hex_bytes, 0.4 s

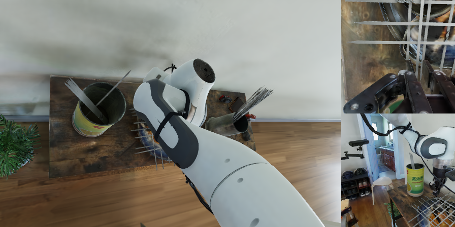R 270 680 219, -4 100 -2, 22 -1 -98, 19. Camera 769, 47 84 27, 87 -49 0

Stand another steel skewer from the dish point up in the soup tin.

80981385F800800800C95
